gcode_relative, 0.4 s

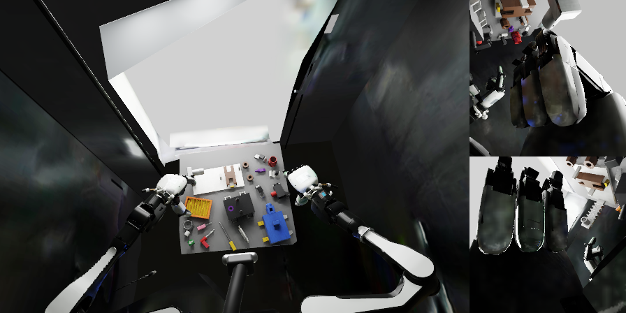R 428 -222 123, -7 61 -79, -94 -30 -15, 96, tips 42 131 72, 46 7 83, 23 78 2, 36 76 -13, 48 75 -28. L 388 187 175, -11 -76 -64, 99 -12 -2, 99, tips 26 -139 66, 30 -15 75, 9 -85 -1, 27 -83 -16, 40 -82 -29. Camera 74 8 1189, 43 0 -90, -4 -100 -2

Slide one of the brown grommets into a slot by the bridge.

T1 G91 G1 X19.9 Y-5.5 Z12.4 A-2.2 B2.8 C1.3 S96.0
T2 G91 G1 X31.2 Y38.1 Z14.5 A5.3 B-0.2 C1.3 S99.0
